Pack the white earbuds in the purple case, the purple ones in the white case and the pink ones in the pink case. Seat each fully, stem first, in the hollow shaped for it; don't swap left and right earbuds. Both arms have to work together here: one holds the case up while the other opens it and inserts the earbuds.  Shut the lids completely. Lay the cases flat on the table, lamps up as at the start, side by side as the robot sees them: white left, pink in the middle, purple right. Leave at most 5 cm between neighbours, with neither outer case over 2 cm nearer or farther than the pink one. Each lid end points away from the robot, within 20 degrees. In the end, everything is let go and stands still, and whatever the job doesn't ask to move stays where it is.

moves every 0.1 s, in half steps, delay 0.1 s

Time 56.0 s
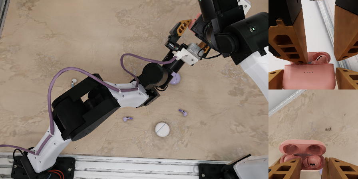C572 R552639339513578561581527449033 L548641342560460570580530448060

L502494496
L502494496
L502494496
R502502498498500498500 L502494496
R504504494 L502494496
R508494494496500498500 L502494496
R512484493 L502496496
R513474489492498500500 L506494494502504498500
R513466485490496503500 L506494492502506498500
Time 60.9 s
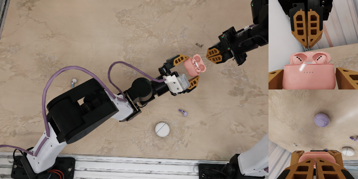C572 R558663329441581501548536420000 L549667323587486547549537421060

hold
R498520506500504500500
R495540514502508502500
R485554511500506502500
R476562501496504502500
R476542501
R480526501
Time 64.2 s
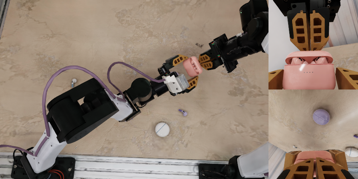C572 R552666325442582503546536419000 L548668323587486547549537421060

R485494487 L502492502
R496496494 L502486500
L502482500
L502482500
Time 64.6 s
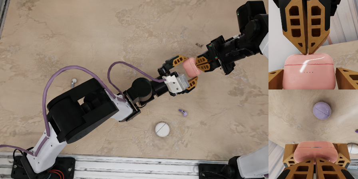C572 R550665323441580502546536419000 L548669324587488548548537421060

L500484502
L500484502
L502484500
L502484500
L502484500
L500484502
L500484500
L500484500
L502486500
L500486500
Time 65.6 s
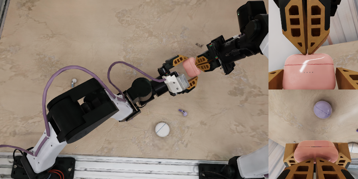C572 R549665323440580502545537419000 L548669324587488548549537421060

L500486500
L500488500
L500488500
R534492492492498492500 L500488500
R563482484483498487500 L500488500
R598470502482506469531 L500500504496498500500
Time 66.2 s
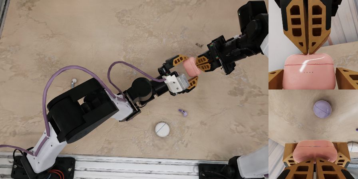C572 R550663322440580501545536418000 L548667324587486548549537421060

R626468529485514449531 L496532506484496509500
R597498542490518432540 L467570518463488522500
R560526541492518424536 L440586530446478529500
R501580520490518430526 L406598540430468534500
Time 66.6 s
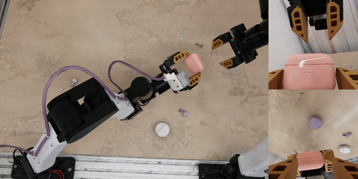C572 R564658327456590502544524413050 L548663324585481549552534422060

R457612517492516436508 L383596549422460537500
R437630516499514444500 L371600552418452535500
R437626526507514451500 L366614546416448537500
R452604537512514459500 L370632538414446539500
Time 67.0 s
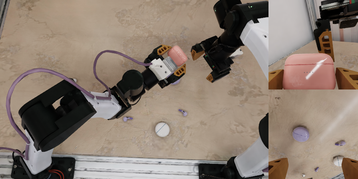C572 R553673322481598492547502412066 L534664332576499565564515425060

R464590540512512467500 L368644530414444541500
R486556541513510475500 L371646526414440541500
R502534538513508483500 L375638519416438539500
R514518535513506487500 L387618521424434536500
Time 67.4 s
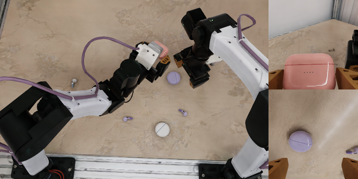C572 R545684322491599492545496411066 L521672340558527577580498440060

R516516531511504487500 L391596520432430534500
R516514527509502487500 L401586522442430535500
R513512525509502487500 L407594519446430537500
R511512521507502490500 L419616517452438539500
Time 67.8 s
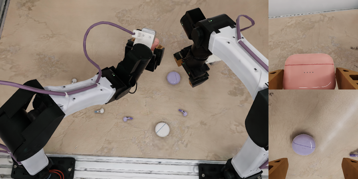C572 R546685324494600494543498410066 L515673349535545582594488467060

R507508518504500494500 L425642512454446541500
R503504512 L423660490458460540500
R500500506 L422656476464472538500
R498494506 L426638468470482536500
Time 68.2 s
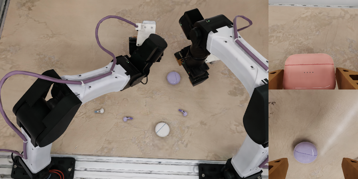C572 R547687325498600495542497409066 L514682356517555582599488488060

R498492506 L430622468474486534500
R498492504 L432612466476490533500
R498492504 L434606466478490531500
R498496500 L436594466480492529500
